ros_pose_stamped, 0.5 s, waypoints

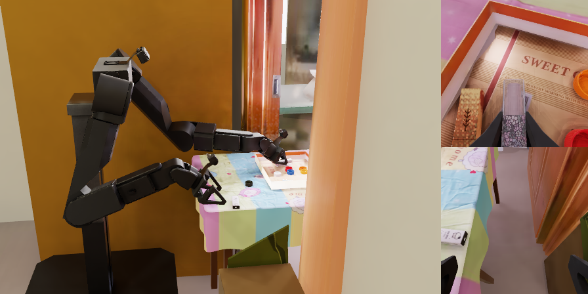R 332 -265 102, 83 1 -56, 1 -100 0, 99. L 662 186 22, 70 26 -66, 35 -94 0, 19. Camera 150 -1693 791, 12 93 -34, 99 -13 0
right_pose: {position: {x: 0.3317, y: -0.2648, z: 0.1015}, orientation: {x: -0.883, y: -0.006, z: -0.469, w: 0.003}}
right_gripper: {position: 0.0994}
left_pose: {position: {x: 0.6617, y: 0.1861, z: 0.0219}, orientation: {x: -0.896, y: -0.164, z: -0.406, w: 0.072}}
left_gripper: {position: 0.0188}

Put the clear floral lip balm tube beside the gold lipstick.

right_pose: {position: {x: 0.3317, y: -0.2646, z: 0.1014}, orientation: {x: -0.883, y: -0.006, z: -0.469, w: 0.003}}
left_pose: {position: {x: 0.6612, y: 0.1941, z: 0.0208}, orientation: {x: -0.895, y: -0.167, z: -0.407, w: 0.077}}
left_gripper: {position: 0.0070}
